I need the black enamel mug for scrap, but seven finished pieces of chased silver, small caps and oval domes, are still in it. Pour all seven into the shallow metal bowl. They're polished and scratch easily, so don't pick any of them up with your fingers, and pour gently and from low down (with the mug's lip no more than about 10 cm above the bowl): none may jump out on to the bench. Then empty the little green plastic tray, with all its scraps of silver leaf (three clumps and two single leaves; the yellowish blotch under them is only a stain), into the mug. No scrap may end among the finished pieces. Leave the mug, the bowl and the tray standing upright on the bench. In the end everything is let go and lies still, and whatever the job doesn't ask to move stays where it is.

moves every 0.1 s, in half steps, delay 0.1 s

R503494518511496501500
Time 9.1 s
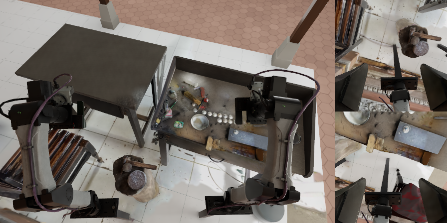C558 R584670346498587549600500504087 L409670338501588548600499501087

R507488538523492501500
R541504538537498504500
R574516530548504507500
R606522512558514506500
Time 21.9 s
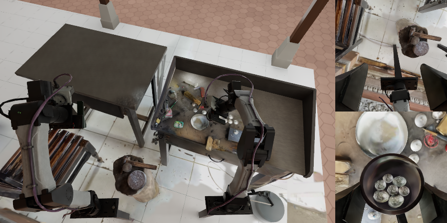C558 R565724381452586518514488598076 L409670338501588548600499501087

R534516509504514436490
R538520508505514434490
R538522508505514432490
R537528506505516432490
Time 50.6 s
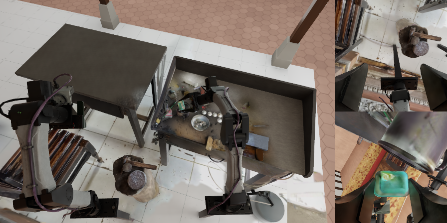C558 R520722398423563515527552419052 L409670338501588548600499501087

R506508498505498490490
R512514497509496481490
R512500498524492468490
R511484503543486454490
R507462502557482446490
R498436499568480440490
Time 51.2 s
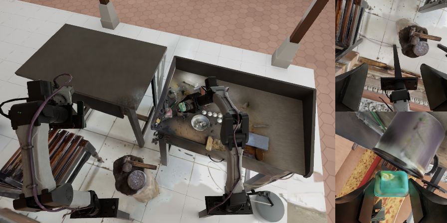C558 R523725397430570516534552422052 L409670338501588548600499501087

R491420490574478438490
R492426488575480438490
R496444493575482438490
R501456502578486439490
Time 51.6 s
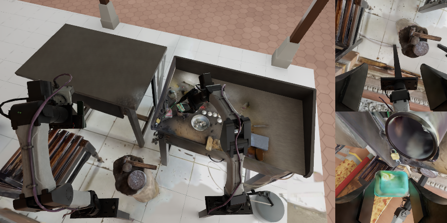C558 R519717392446579528556559441052 L409670338501588548600499501087

R502460508580488439490
R502456512584490439490
R499452519589494440490
R499450523589496442490
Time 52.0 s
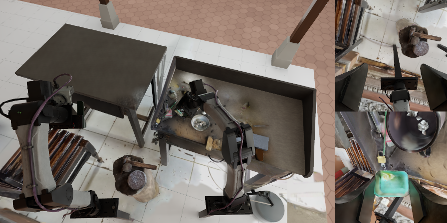C558 R517719385463583542576553462052 L409670338501588548600499501087

R500450529592500444490
R503450532592504445490
R508450533593510447490
R507446538594514451490
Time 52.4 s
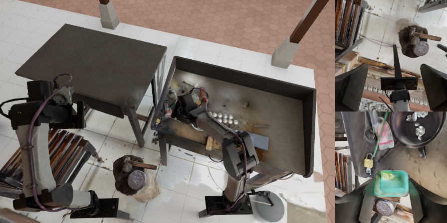C558 R515723379480575562591539483052 L409670338501588548600499501087

R506448536593518454490
R507450531589520457490
R508454527581522463490
R509466522574524468490
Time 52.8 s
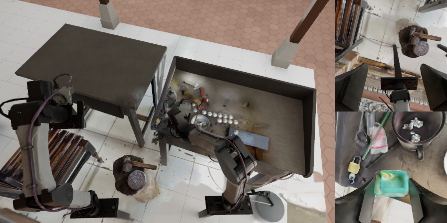C558 R513729377494557582598519494052 L409670338501588548600499501087

R510482520560526472490
R514496512551526474490
R512494511543524483490
R511496509538522487490
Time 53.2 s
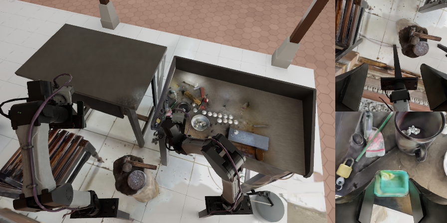C558 R512736377504541591600504494052 L409670338501588548600499501087

R511496507531518493490
R512498505526516496490
R513494502522514498490
R513490502521514500490
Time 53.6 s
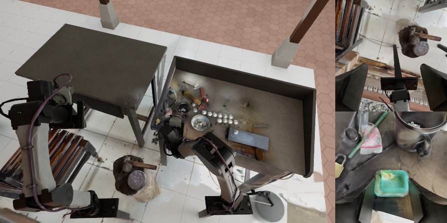C558 R512742377508535593600500491052 L409670338501588548600499501087

R513490500518512499490
R514498498515512495490
R515498495511510495490
R515498494509510495490
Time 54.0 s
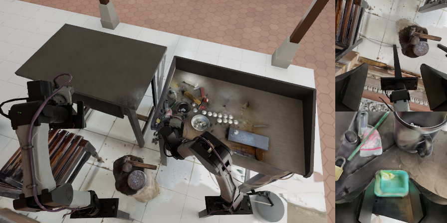C558 R512742378509531595599502490052 L409670338501588548600499501087

R517498493508508493490
R517498493508508493490
R517498493507508494490
R516498491507508494490
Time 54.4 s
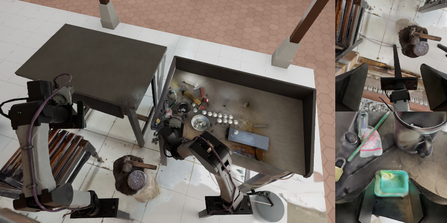C558 R512742379510530595599502489052 L409670338501588548600499501087

R516498491507508494490
R515498494505508494490
R512496497503506495490
R510496499501506496490
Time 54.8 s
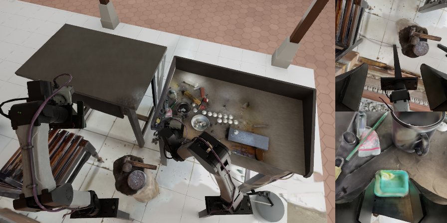C558 R513742378511527595599501488052 L409670338501588548600499501087

R508496500
R504496499
hold
hold
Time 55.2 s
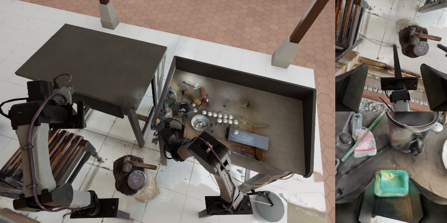C558 R514742378514527595599499485052 L409670338501588548600499501087

R496498501
R496496501
R496496501
R496496501
R496496501
R496496501
R496496501
R496498501
R496498501
R496496501
R496496501
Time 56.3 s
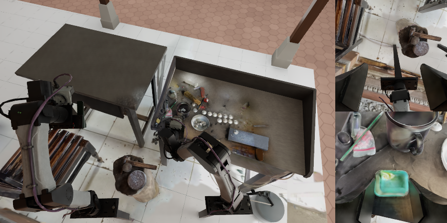C558 R514742378515527595599499485052 L409670338501588548600499501087

R496498501
hold
R498496501501498502528
R498496501501498502528
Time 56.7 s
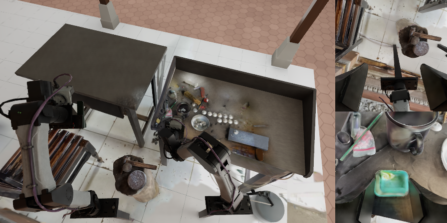C558 R514742378515527595599498485053 L409670338501588548600499501087

R498498501501498502526
R496498501
R496498501
R496498501
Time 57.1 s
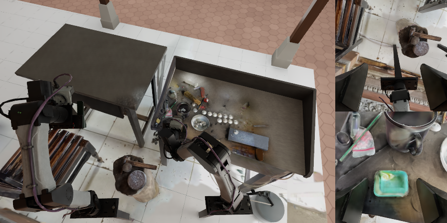C558 R514742378515527595599498485079 L409670338501588548600499501087

hold
R499500498498498499500
R503502495494498495500
R508486491494500493500
R511470488491502492500
R512440478493504492500
R510412470496504495500
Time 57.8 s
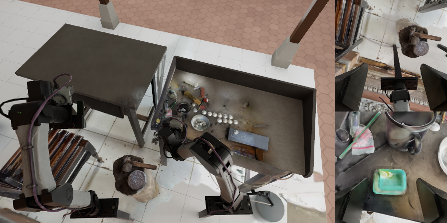C558 R515740376515531594599493486080 L409670338501588548600499501087

R501388468502504499500
R498380471506506505500
R501396477506508505500
R503408482507510504500
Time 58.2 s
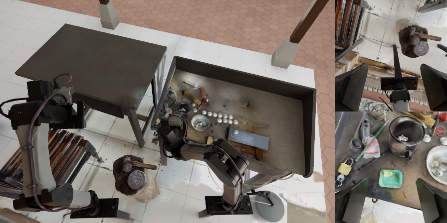C558 R513724371511531594599495490080 L409670338501588548600499501087

R505424488508512506500
R505432494511512507500
R506448500511512507500
R509460503510512505500
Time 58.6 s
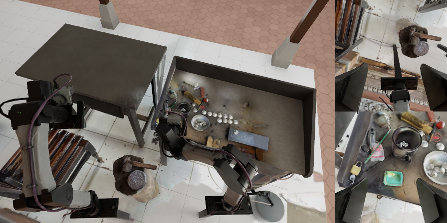C558 R511715369509530595600496492080 L409670338501588548600499501087

R510468505508514506500
R511468507511514507500
R509468508511512507500
R509468508511512507500
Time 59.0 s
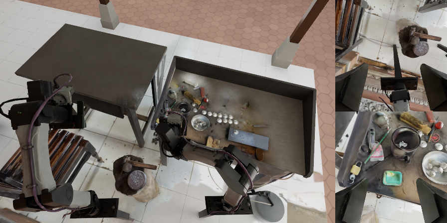C558 R511715368510531595599495491080 L409670338501588548600499501087

R506470507511510507500
R504474505509508508500
R501486504506504505500
R499494502
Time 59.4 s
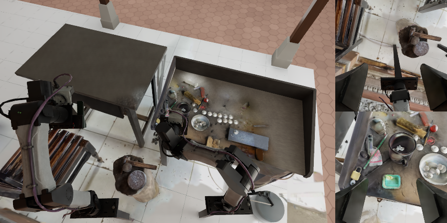C558 R512711369514527595599498486080 L409670338501588548600499501087

R497498503
R496498501
R496500501
R496500501
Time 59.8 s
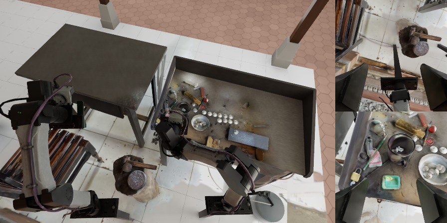C558 R513711369514527595599498486080 L409670338501588548600499501087

hold
hold
hold
hold
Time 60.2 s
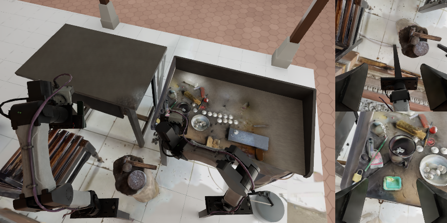C558 R512710369514526596599500486080 L409670338501588548600499501087

R500504500
R500504500
R500504500
R500504500
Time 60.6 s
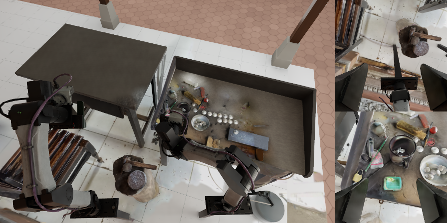C558 R512710369514526596599500486080 L409670338501588548600499501087

R499504498
R500504500
R500504500
R500504500
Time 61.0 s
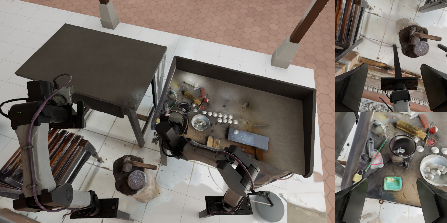C558 R512710369514526596599500486080 L409670338501588548600499501087

R499504498
R499504498
R500504500
R500504500
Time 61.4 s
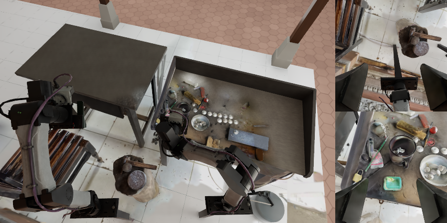C558 R512710369514526596599500486080 L409670338501588548600499501087

R499504498
R499504498
R500504500
R500504500
done
